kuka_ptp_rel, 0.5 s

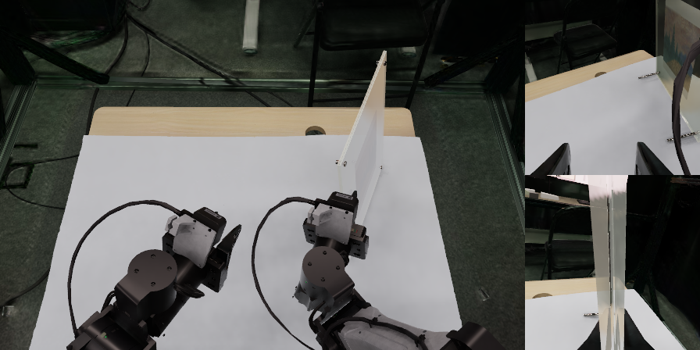R joints 37 82 21 61 60 -11, 337 -160 185, 92 -40 -1, -39 -90 21, 5. L joints -36 49 27 6 -6 -1, 275 51 209, 83 -48 -28, -50 -86 0, 41. Camera -4 -15 849, 50 1 -86, 0 -100 -1

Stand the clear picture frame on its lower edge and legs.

R: PTP_REL {A1 0.02, A2 0.30, A3 0.09, A4 1.71, A5 0.49, A6 -0.27}
R: GRIP(68.7)
L: GRIP(40.8)
